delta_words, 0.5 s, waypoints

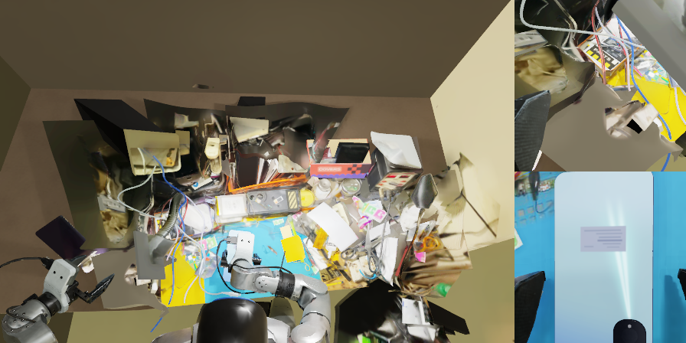R -31 1020 178, -7 87 48, 99 14 -11, 81. L -363 798 105, 43 59 69, 86 -3 -51, 82. Camera 1055, 2 91 41, 100 -2 0

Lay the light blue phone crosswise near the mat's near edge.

R left 10 down 16 tipaway 0 open 1
